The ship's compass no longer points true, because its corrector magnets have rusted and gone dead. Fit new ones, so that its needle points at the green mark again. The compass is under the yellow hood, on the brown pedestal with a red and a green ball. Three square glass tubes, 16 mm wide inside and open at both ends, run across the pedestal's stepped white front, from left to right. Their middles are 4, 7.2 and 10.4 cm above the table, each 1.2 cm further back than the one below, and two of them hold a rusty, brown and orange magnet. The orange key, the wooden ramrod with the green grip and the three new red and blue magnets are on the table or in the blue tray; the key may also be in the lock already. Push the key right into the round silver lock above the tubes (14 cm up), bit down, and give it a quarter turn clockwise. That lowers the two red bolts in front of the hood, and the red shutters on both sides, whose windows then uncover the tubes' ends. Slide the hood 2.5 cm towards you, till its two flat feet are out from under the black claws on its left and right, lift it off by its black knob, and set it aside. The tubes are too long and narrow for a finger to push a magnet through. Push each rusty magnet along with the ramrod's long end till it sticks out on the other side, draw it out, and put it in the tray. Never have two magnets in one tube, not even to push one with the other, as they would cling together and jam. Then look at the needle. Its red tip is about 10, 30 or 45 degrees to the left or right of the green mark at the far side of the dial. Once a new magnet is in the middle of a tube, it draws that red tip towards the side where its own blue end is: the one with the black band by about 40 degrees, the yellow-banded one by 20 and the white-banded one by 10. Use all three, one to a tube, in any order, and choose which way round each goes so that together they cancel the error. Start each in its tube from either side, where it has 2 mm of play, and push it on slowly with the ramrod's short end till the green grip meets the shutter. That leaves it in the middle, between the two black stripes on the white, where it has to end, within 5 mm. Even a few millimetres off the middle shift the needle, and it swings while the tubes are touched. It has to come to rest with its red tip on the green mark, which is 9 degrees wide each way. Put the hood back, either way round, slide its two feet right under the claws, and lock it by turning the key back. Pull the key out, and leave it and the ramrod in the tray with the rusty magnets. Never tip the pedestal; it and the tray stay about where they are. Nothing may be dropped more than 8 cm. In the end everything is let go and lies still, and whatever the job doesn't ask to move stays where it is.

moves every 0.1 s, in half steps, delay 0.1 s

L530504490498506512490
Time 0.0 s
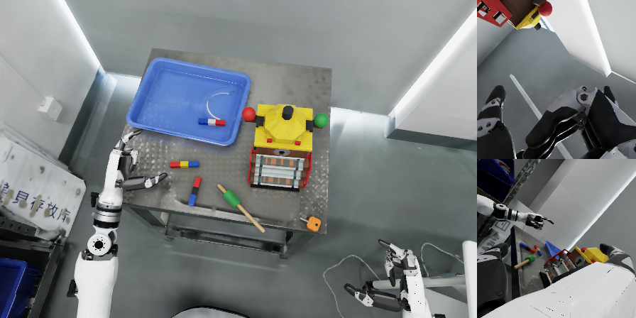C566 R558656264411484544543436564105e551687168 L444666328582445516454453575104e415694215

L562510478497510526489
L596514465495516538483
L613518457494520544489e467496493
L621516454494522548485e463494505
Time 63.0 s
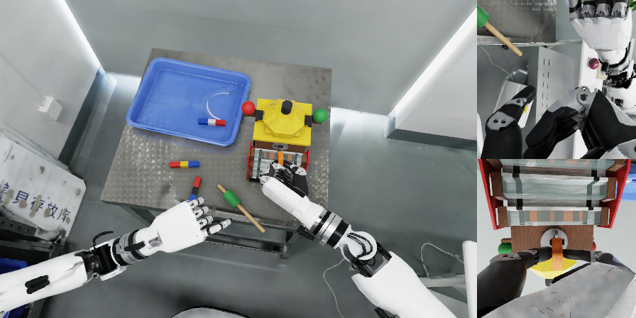C566 R521664322498522597400500498010e591644218 L489659285584553494553415493042e369661243

R499498508
R499498508
R500500500
R500500500
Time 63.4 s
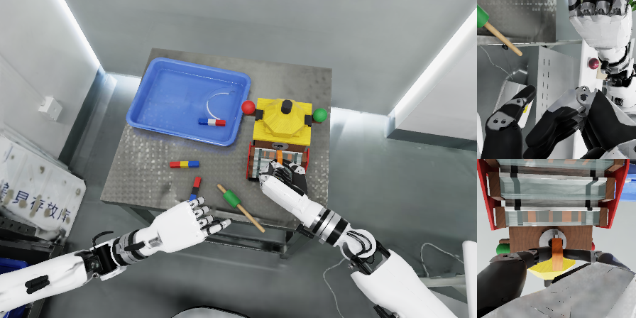C566 R520664322497522597400500498010e591644218 L489659285584553494553415493042e369661243

hold
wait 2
R500500502
R499500504
R501500506
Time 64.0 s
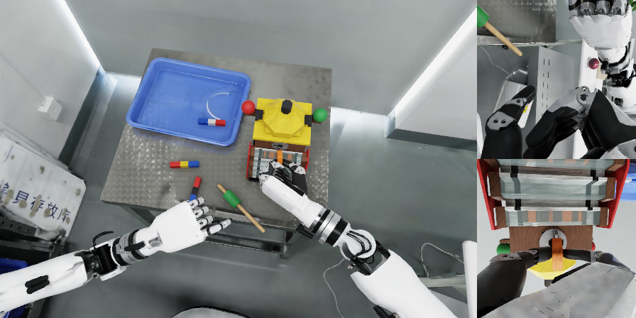C566 R520664322498522597400499498010e591644218 L489659285584553494553415493043e369661243

R500500500
R500500500
hold
hold
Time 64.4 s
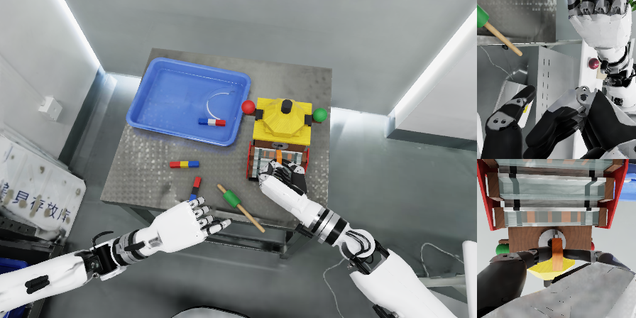C566 R520664322498522597400499498010e591644218 L489659285584553494553415493043e369661243

hold
R501500496
R499500492
R500500488
R499502490
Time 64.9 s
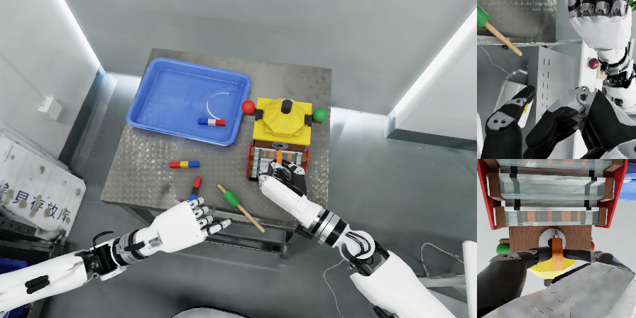C566 R520664322498522597400499498010e591644218 L489659285584553494553415493043e369661243

R499502490
R500500488
R500500488500498500495
R503500492500496500495
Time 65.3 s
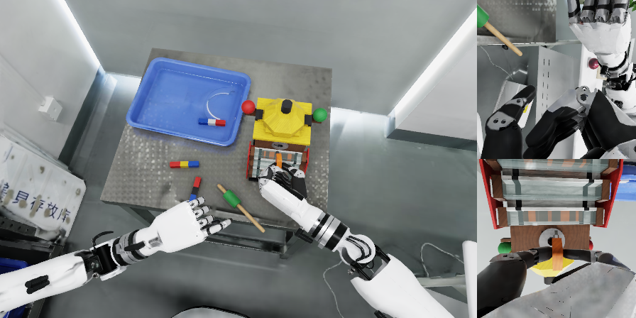C566 R520664320498522597400499498010e592644217 L489659285584553494553415493043e369661243

R505500497
R508500499498496500495
R506498501
R508496503500496500495
